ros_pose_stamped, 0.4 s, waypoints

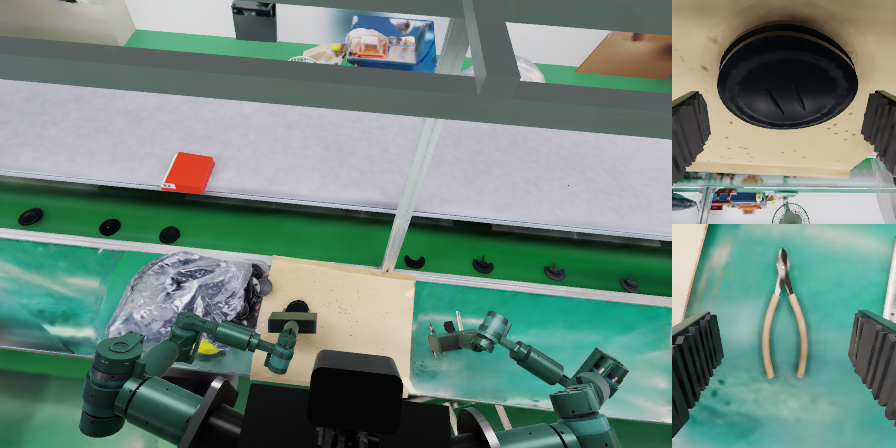R 349 -322 90, 34 9 -93, 26 -96 0, 63. L 390 180 57, 57 5 -82, -9 100 0, 80. Camera -87 26 1349, 56 4 -83, 11 -99 3
right_pose: {position: {x: 0.3491, y: -0.3219, z: 0.0901}, orientation: {x: -0.975, y: -0.131, z: -0.179, w: 0.024}}
right_gripper: {position: 0.0629}
left_pose: {position: {x: 0.3901, y: 0.1796, z: 0.0575}, orientation: {x: -0.044, y: 0.952, z: 0.014, w: 0.301}}
left_gripper: {position: 0.0800}

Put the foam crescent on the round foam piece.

right_pose: {position: {x: 0.3916, y: -0.3148, z: 0.0889}, orientation: {x: -0.972, y: 0.122, z: -0.180, w: 0.086}}
right_gripper: {position: 0.0789}
left_pose: {position: {x: 0.3939, y: 0.1937, z: 0.1048}, orientation: {x: -0.037, y: 0.955, z: 0.010, w: 0.293}}
